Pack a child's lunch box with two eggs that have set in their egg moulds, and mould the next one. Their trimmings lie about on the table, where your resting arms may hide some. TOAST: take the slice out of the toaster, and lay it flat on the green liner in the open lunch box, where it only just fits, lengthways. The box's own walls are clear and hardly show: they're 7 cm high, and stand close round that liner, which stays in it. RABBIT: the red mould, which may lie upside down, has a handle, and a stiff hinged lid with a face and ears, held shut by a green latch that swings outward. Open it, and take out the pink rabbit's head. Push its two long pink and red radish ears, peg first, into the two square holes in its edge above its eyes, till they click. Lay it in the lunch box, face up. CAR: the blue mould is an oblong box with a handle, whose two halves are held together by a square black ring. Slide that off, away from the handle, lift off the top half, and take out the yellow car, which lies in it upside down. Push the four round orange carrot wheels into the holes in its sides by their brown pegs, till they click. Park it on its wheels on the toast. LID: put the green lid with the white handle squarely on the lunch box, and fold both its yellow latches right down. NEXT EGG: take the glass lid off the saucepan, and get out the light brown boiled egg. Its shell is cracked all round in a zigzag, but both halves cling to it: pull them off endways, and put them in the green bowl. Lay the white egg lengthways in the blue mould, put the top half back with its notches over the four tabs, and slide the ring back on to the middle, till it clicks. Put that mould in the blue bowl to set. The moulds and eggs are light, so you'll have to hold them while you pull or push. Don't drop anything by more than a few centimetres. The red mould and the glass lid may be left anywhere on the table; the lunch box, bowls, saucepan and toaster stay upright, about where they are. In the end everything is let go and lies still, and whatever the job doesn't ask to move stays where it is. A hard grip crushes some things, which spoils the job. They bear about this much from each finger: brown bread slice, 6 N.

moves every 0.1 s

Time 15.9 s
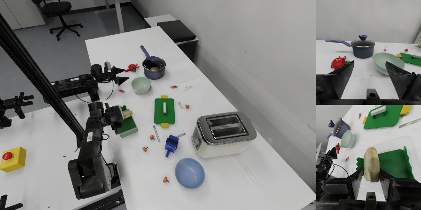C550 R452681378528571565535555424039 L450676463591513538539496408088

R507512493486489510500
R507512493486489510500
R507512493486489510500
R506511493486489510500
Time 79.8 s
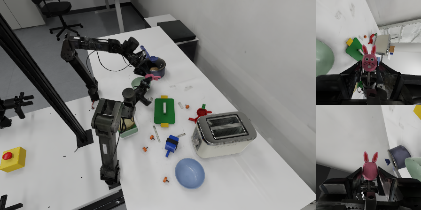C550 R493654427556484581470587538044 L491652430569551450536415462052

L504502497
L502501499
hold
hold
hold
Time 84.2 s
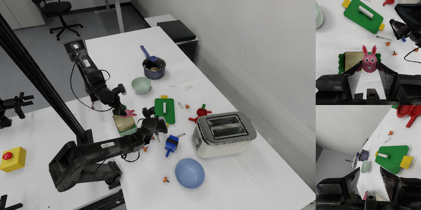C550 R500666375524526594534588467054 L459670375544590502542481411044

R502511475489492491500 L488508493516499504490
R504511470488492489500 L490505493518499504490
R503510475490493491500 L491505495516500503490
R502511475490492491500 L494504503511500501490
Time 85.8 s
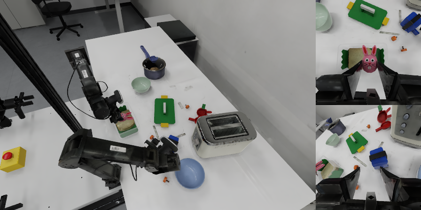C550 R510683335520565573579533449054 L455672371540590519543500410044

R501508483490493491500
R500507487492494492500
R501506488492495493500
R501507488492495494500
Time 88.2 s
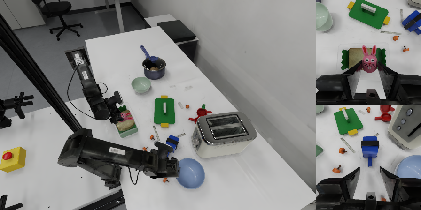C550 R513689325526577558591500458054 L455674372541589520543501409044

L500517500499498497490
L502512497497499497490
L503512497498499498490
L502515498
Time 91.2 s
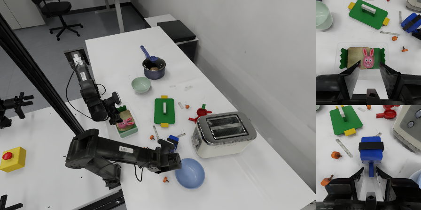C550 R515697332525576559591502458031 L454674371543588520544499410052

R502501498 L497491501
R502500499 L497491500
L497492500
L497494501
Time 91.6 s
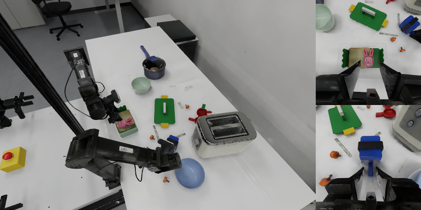C550 R516697332526577558591501458031 L454670371543588520544499410052

L498498501
L498499500
L498499500
L498500500
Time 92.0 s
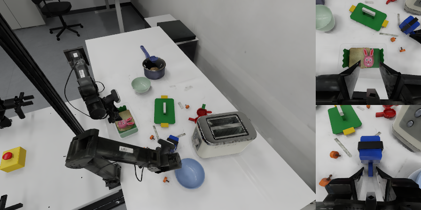C550 R516697332526577558591501458031 L454670371543588520544499410052

L498500500
hold
hold
hold
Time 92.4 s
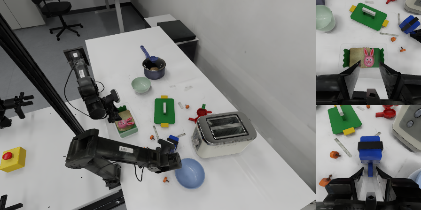C550 R516697332526577558591501458031 L453670371543588521544499410052

hold
R500500500500500500469 L502499502494495503524
R500500500500500500469 L505498504489490506524
R500500500500500500482 L510496506485487507514
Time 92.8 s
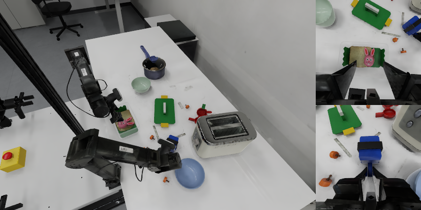C550 R516697332526577558591501458012 L454670372537591517551496414075

R500500500500500500489 L512494506483487507500
R499485500500500500489 L513494507483487507500
R500470500500500500489 L515493508484487506500
R500474501 L509496504490492504500
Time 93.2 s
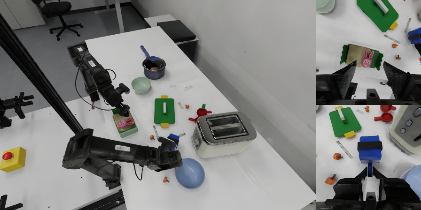C550 R516691331527577557590500457012 L459669376527596506566486426075

R491478509502497499490 L510495504490492504500
R482477517502495498490 L512494506488491505500
R485476517502495497490 L513493507489492503500
R484481518502496497490 L511493505490493503500
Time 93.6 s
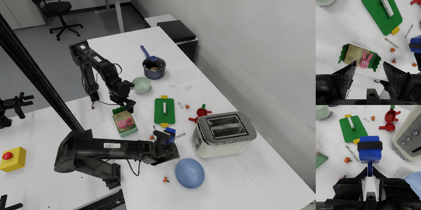C550 R512683336527576559592497462012 L463667379521598497574482435075

R479485522502496498490 L511493505489492503500
R476485526502495497490 L513493507489491504500
R476488526502496498490 L514493507488491504500
R476489526502497498490 L513493506488491504500
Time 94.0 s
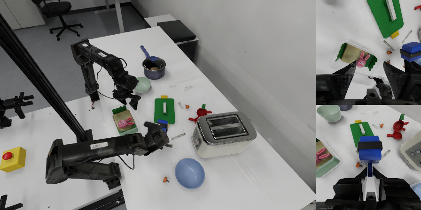C550 R502678345525575561595494468012 L468666382516598486582480447075

R477489526502497498490 L513494506489492504500
R478489526502497497490 L512493505489492503500
R478490527502498496490 L512494505489491504500
R479490526502498496490 L512495505489491504500
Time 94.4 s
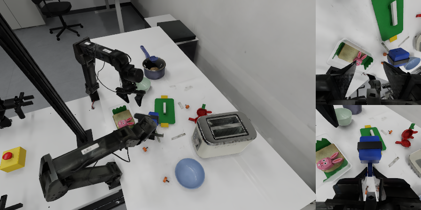C550 R492675355524574563596491474012 L472664385512596476589478460075

R480490527502498496490 L511495504489491504500
R480491527503498496490 L510496503489492504500
R482490526503498496490 L509496502489493503500
R490492518503500497490 L507497501492495502500
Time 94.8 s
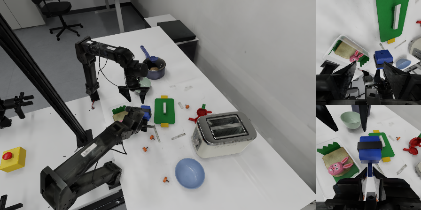C550 R483674364522573564597488480012 L475663387510593466594479472075

R493494515503500497490 L505497500494496502500
R493494516504499496490 L504497500494496502500
R492495516504498496490 L504498501494496501500
R495496513503499496490 L504499500495496501500
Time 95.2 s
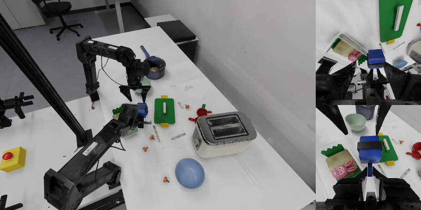C550 R479674368522572566597485483012 L476663387509592461596481478075

R497496511503499497490 L503497500496497500500
R498496510503500497490 L503496500496498500500
R497496510503500497490 L503497500497498500500
R498496509503500497490 L503497500497498500500
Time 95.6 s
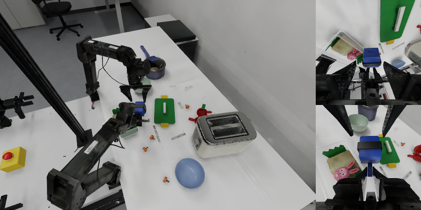C550 R477674371523571566597483484012 L476662387509590458597482482075

R498496509503499498490 L503497500497498500500
R499496508503500498490 L503498500497498500500
R501496506503500498490 L502498499
R502495504503501498490 L502498499
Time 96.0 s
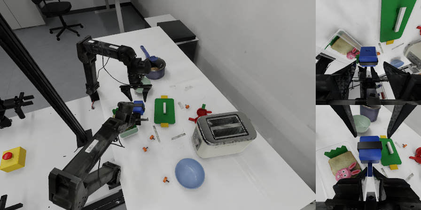C550 R475675372522571567598483486012 L477662387509590457597483484075

R503495504503501499490 L501498499
R503495504503501499490 L501498500
R502495504503501499490 L501499500
R503494503503501498490
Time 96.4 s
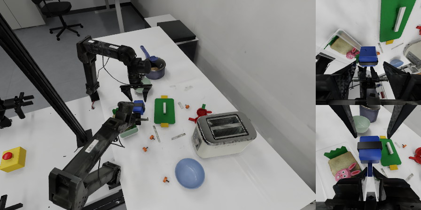C550 R476674373523570567597483485012 L477662387509589456597482484075

R502496502
R501498501
hold
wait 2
L500506496
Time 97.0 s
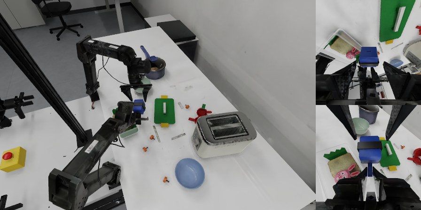C550 R476673373524569568597482485012 L477662387510589456597482484075

L500511494499500499500
L501512493
L502509493499499499500
L501505495
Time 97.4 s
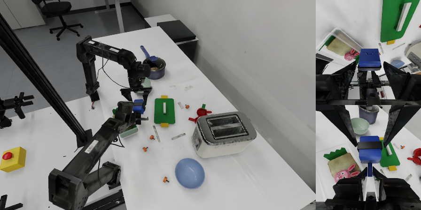C550 R476673373524569568597482485012 L477666385510589455597481485075

L501504496
L501505497
L501507496
L501508496
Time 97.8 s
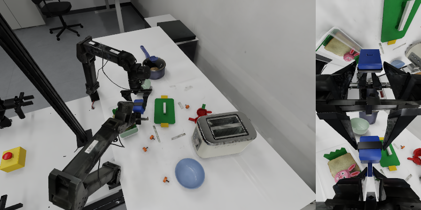C550 R476673373524569568597482485012 L477668384510589455597481485075

L501506496
L501504497
L501503499
L501503500
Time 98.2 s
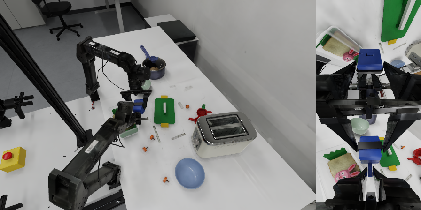C550 R476673373524569568597482485012 L477669383511588454597481485075

L501502500
L501502500
L500502500
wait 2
L500501500500500500460
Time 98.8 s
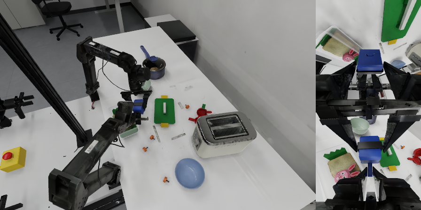C550 R476673373524569568597482485012 L477669383511588454597481485069

L500501500500500500460
L500501500500500500460
L500500500500500500460
L500500500500500500460
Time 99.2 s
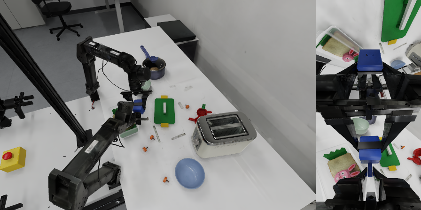C550 R476673373524569568597482485012 L478669383511588454597481485061

L500500500500500500460
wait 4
L501500504
L501500508
L502499515
L503499522
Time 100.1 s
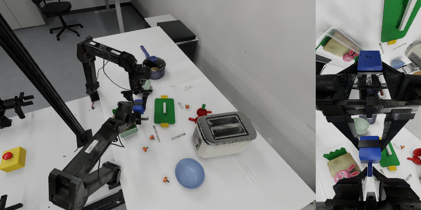C550 R476673373524569568597481484012 L478669385510588453597481486061

L504499526
L502498523
L501498519
L499499511
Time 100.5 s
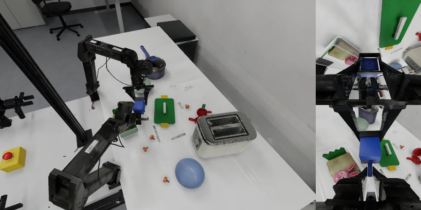C550 R476673373525569568597481484012 L480669393511588454597481486061

L499498508
L499498508
L499497510
L499497509
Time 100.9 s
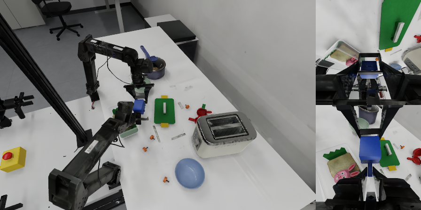C550 R476673373524569568597481484012 L480669396511589455597481486061

L499497508
L499497508
L499496505
L498496502
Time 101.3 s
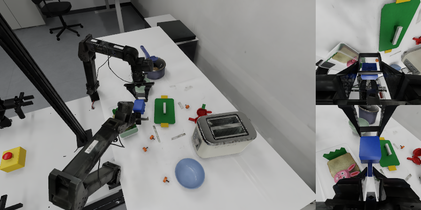C550 R476673373524569568597481484012 L480669399511589455597481486061

L498496499
L499496499
L499496499
L499496499
L499497500
hold
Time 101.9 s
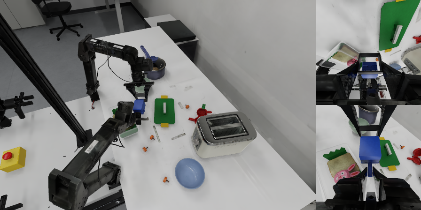C550 R476673373524569568597481484012 L480668399511589455597481486061

hold
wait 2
R490494510499498502490 L496501512499495501490
R480488519498496504490 L492503524499490502490
R476485522499495505490 L491504530498487503490
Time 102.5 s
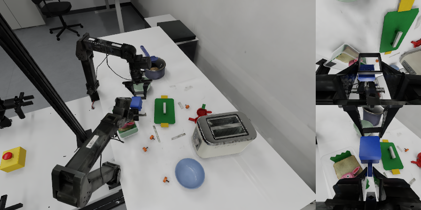C550 R471670378519570569598484489012 L477669405513588455598482493061

R478492523499497504490 L491504531498488503490
R478499527498498503490 L490503533498490502490
R479501530498498503490 L489503534498491502490
R481501532499499503490 L488503534499492502490
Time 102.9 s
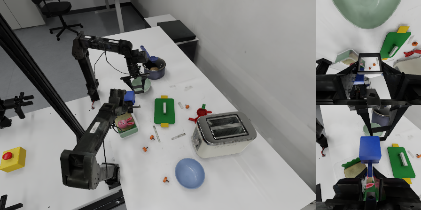C550 R462670389511573567599489495012 L474669418517587455599485507061

R482501533500499502490 L487504535499492503490
R483503532500499502490 L486504535499493503490
R483505532501499502490 L486505535498493503490
R484506533501499502490 L485505534498494502490
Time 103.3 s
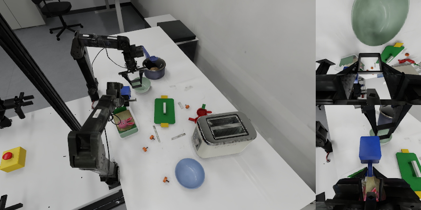C550 R455672399507574567600492499012 L470670430519587455598487517061

R484507534500499502490 L486505534499494502490
R484508534500499502490 L486505534499494502490
R484509533500498502490 L486506534498493502490
R484511532 L485506533498493502490
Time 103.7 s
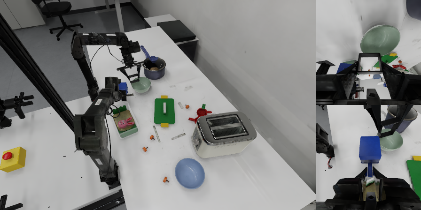C550 R448677413503575566600494502012 L465672446523587456595489528061

R484512533500498502490 L486507533498494503490
R484514533500498502490 L486508533498494503490
R485515532500498503490 L487509533498493503490
R486518530500497503490 L488510533498492502490
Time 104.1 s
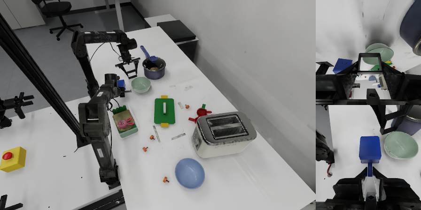C550 R442682425499576565600497505012 L460674459525587457592493538061

R486521530500496503490 L488513533498492503490
R487522529499497503490 L488514532498492503490
R492524518 L490520529498490503490
R496523507 L492523525498489503490
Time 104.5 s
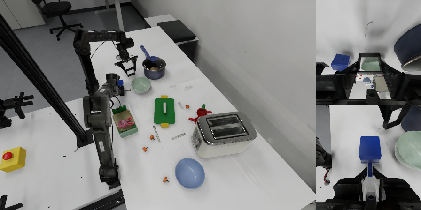C550 R438691434495576565600500508012 L456680471528586458587496550061

R499521502 L494523521498490503490
R500516501 L497516514498493503490
R500512500 L499515506499496502490
R500509500 L499517501
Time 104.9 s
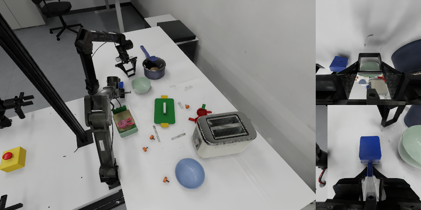C550 R438695434494576565600500508012 L455686476530586459583498556061

R500509500 L499517500
R500509500 L499514501
R500508499 L499512501
R500507499 L499510501
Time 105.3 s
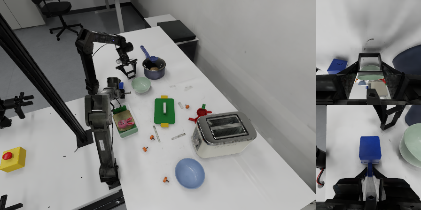C550 R438696434494576565600500508012 L455690476530586459583498556061

R500506499 L499510500
R500505499 L499511500
R500505499 L499511500
R501505499 L499508500
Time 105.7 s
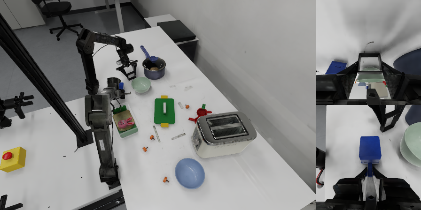C550 R438697434494576565600500508012 L455693476530586459583498556061

R501504499 L499505499
R500502499 L498504499
L498503499
L498503499
L498503499
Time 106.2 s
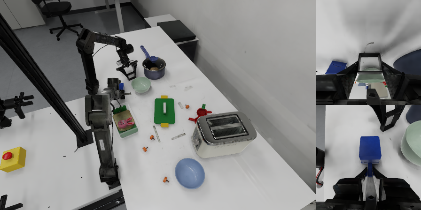C550 R438698434494576565600500508012 L455693476530586459583498556061

L498503499
L499502499
L499502500
L499502500
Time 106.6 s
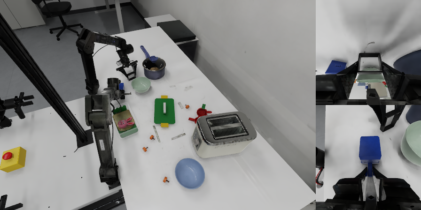C550 R438698434494576565600500508012 L455693476530586459582498557061

hold
hold
R500500500500500500540 L499501500500500501515
R500500500500500500540 L499501500500500501515
R501488491500499500540 L497491504500500501513
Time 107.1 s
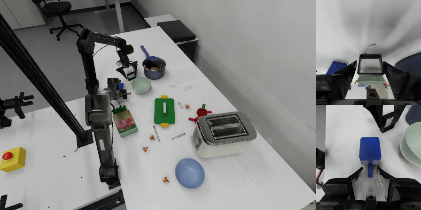C550 R438697434494575565600500508046 L454694476528587459582500557074

R502476482499500500528 L496478507
R501464488499499500514 L494471509
R500461497498499500506 L492470507
R499477506 L495479503
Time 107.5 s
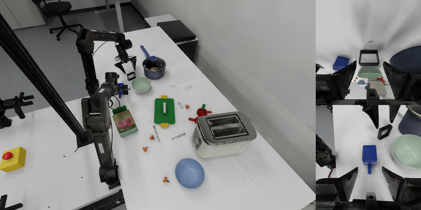C550 R439684433494574566600501508066 L453686479529587459582500557075

R498492509 L497490499
R498503509 L499495498
R498505506 L500496499
R498501506 L500496500
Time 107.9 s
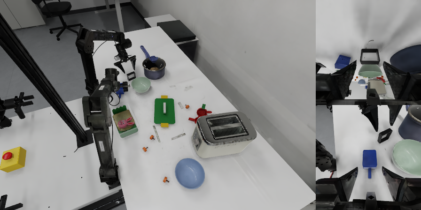C550 R438683436494575565600501508066 L452685479528586458582500557075

R499500506 L501496500
R499501506 L501497500
R499501506 L500498500
R498502505
